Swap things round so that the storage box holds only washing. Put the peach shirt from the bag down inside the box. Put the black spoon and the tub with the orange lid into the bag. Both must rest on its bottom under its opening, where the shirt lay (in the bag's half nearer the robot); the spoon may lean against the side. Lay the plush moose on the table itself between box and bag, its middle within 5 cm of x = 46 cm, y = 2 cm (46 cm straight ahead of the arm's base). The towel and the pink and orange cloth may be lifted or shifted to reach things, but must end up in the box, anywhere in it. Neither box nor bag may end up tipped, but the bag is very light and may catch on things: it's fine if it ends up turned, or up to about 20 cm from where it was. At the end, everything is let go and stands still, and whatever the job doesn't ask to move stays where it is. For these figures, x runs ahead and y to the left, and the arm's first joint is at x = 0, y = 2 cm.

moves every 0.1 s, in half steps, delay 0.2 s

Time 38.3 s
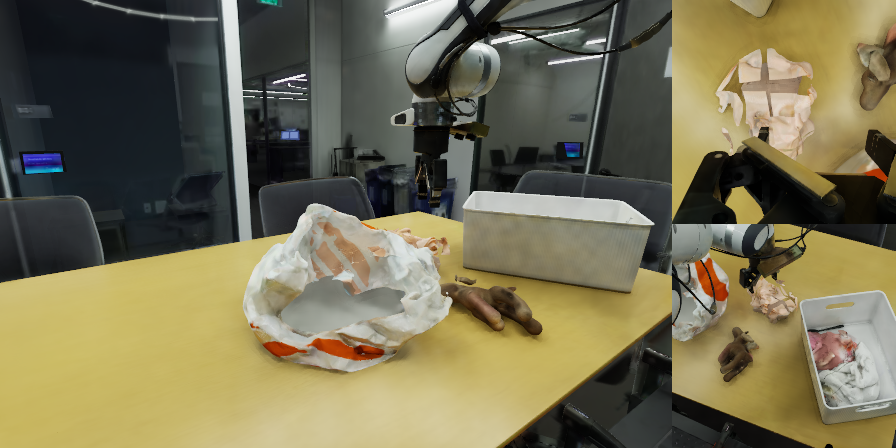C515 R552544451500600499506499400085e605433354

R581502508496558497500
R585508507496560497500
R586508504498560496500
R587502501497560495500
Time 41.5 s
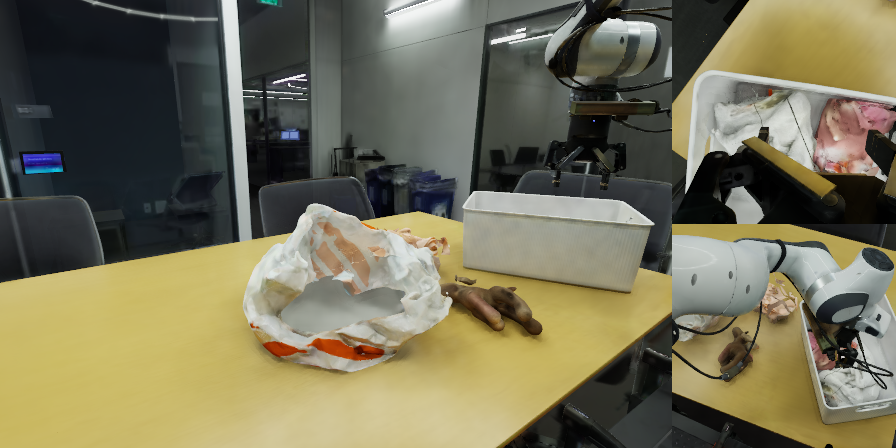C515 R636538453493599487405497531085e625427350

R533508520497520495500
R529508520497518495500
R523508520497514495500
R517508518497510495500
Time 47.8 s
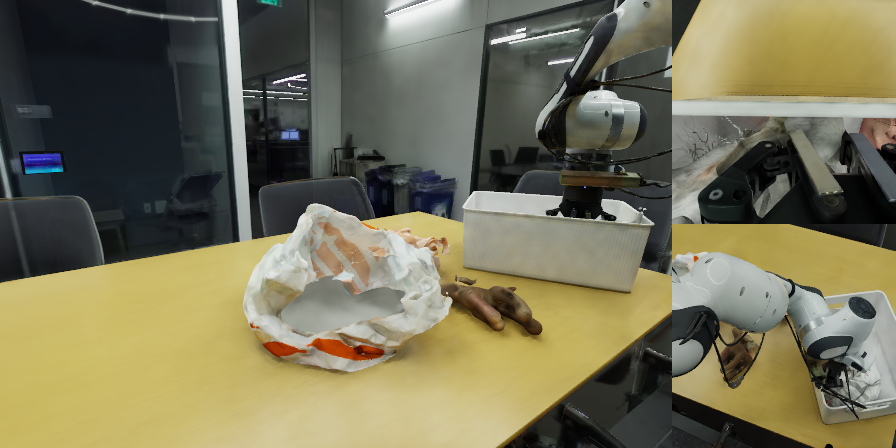C515 R638573451494599487409500542028e623437364

R508518498
R508518498
R508518498
R508518498
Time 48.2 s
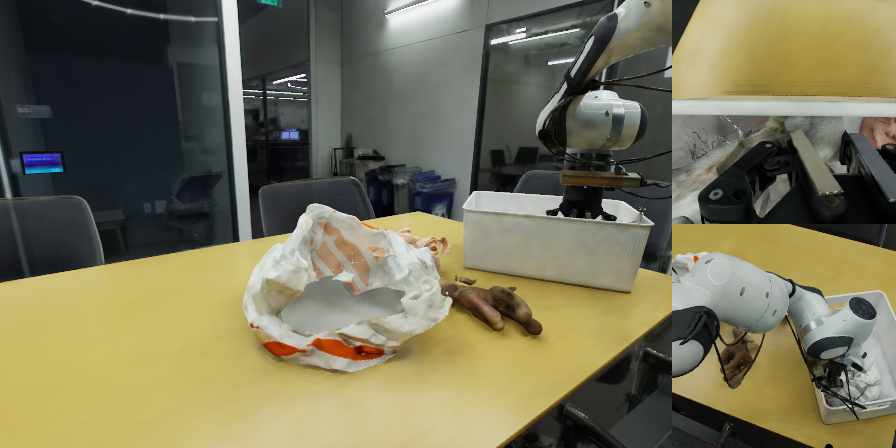C515 R638573451494599488409500542028e623437364

R508518498
R508518498
R508518498
R508518498
R508518498
R508518498
R508518498
R508518498
R513508514
R516498530
R520496543
R519498551497500499475
R515498550496498500477
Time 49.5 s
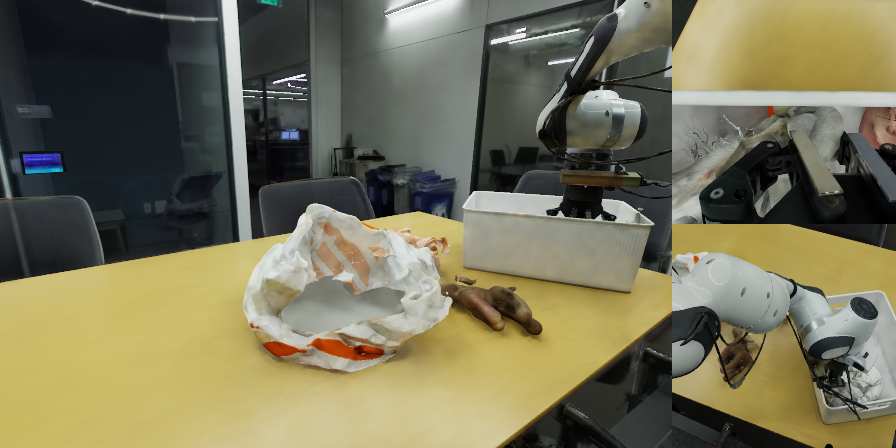C515 R639572453494599488409500542023e623438365

R507498539496498500478
R505500535496498500478
R504500531
R503502530
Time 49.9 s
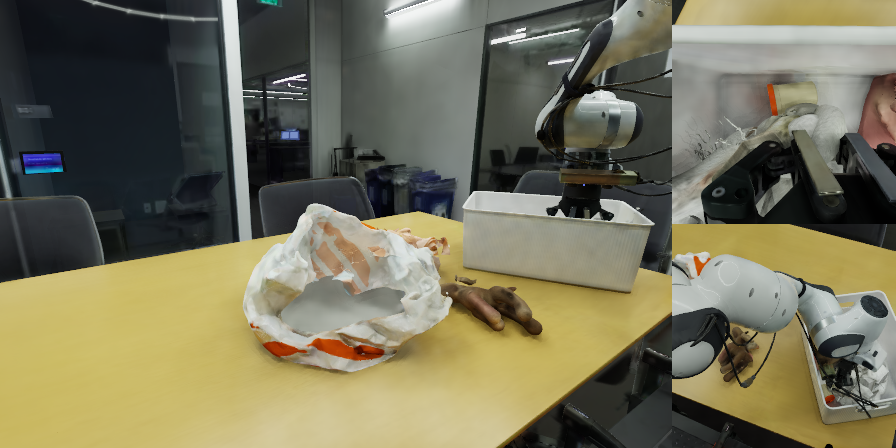C515 R642572458495599488409500542022e624441368

R503502530
R503502530
R503502530
R501502526
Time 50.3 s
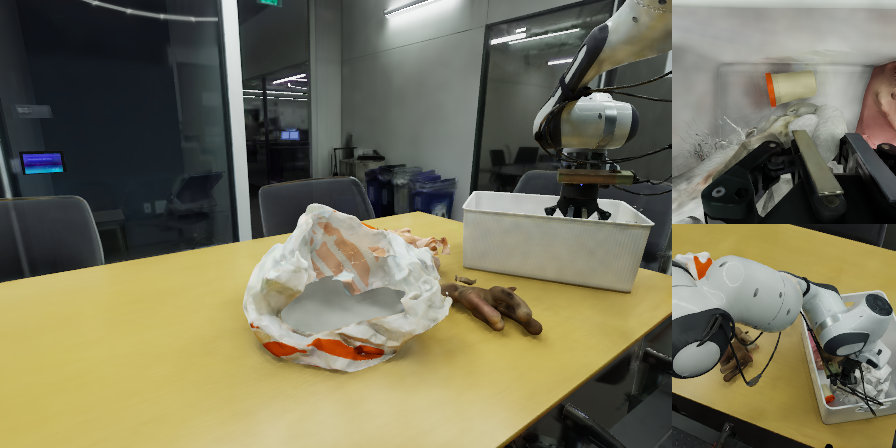C515 R642573460495599488409501542022e624443370

R500502524
R499500522
R499500521
R498498519
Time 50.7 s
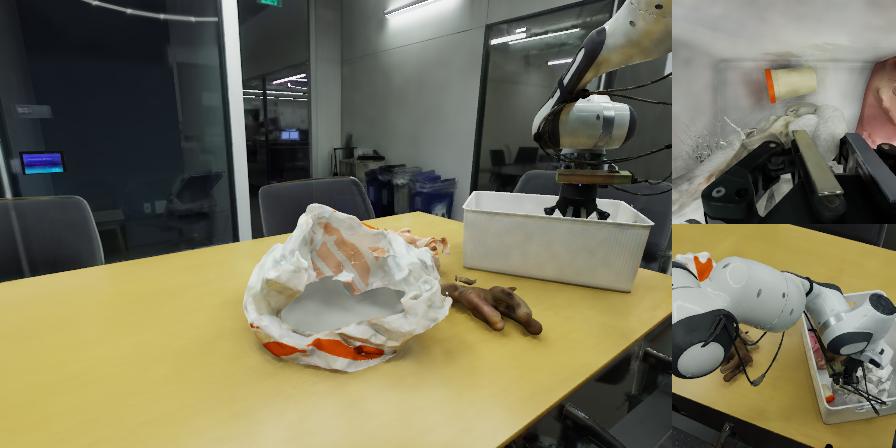C515 R643573462495599487409501542022e624444371

R498498519
R499498516
R497500512
R497500508
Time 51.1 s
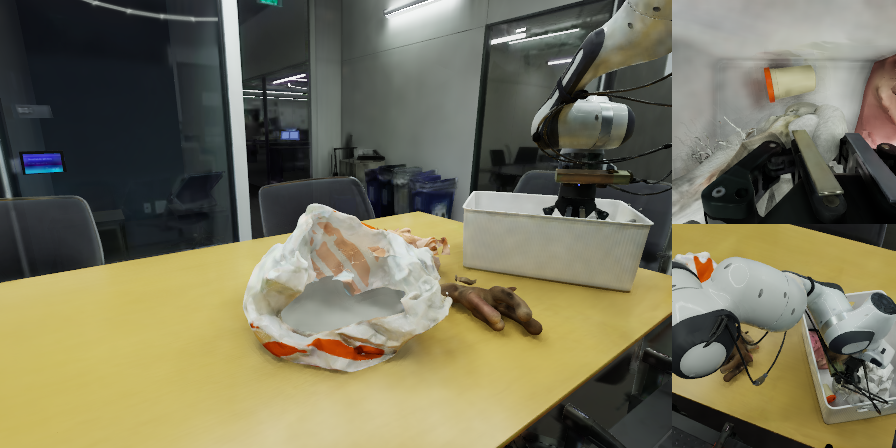C515 R643573463495599486409501542022e624445372

R497498504
R497498499
hold
R498498496
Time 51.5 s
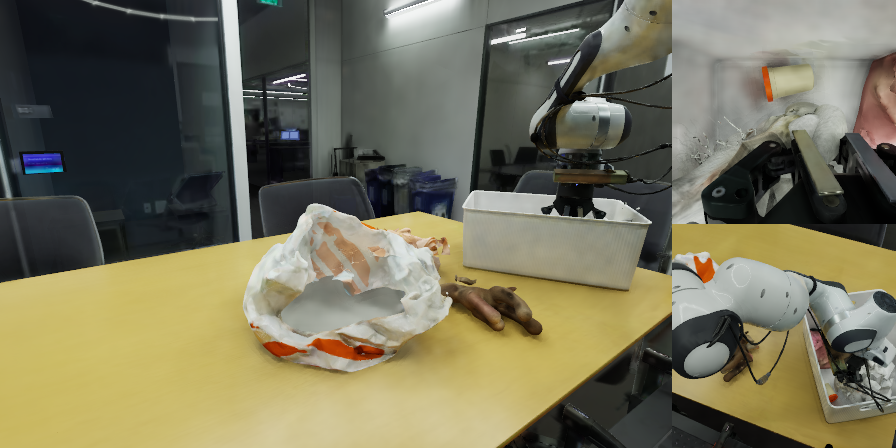C515 R643573464495599486409501541022e624446373

R498498496
R498498496
R498498496
R500498496
R500498496
R500498496
R500498496
R500498496
R500498496
R500498496
R500498496
R500498496
R500498496
R500498496500500500540
R500498496500500500540
R500498496500500500540
R499498498500500500540
